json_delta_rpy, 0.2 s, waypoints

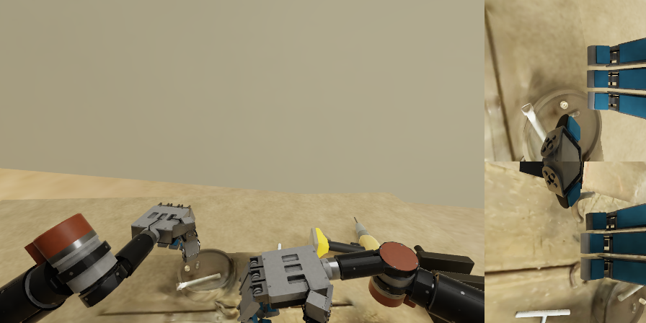R 430 -71 55, 2 -4 -100, -50 -87 3, 11, tips -98 -68 135, -92 -100 129, -57 -101 111, -32 -116 106. L 633 155 80, -3 0 -100, 92 40 -2, 22, tips -99 69 133, -92 104 129, -65 117 125, -37 128 117. Base. Camera 113 0 547, 94 0 -35, 0 -100 0

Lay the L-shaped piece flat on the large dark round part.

{"right": {"position": {"x": 9.9, "y": 8.2, "z": 0.3}, "rotation": {"roll": 0.4, "pitch": -1.5, "yaw": -2.2}, "grip": 0.07, "thumb": {"thumb_x": -0.3, "thumb_y": 0.2, "thumb_z": 0.0}, "index": {"index_x": 0.0, "index_y": -0.1, "index_z": 0.0}, "middle": {"middle_x": -0.4, "middle_y": -0.6, "middle_z": 0.7}, "ring": {"ring_x": -0.4, "ring_y": -0.7, "ring_z": 0.8}}, "left": {"position": {"x": 0.0, "y": 0.1, "z": -0.1}, "grip": 0.17, "thumb": {"thumb_x": 0.2, "thumb_y": 0.3, "thumb_z": -0.2}, "index": {"index_x": 0.5, "index_y": -0.8, "index_z": -0.5}, "middle": {"middle_x": 0.4, "middle_y": -0.7, "middle_z": -0.5}, "ring": {"ring_x": 0.3, "ring_y": -0.6, "ring_z": -0.6}}}
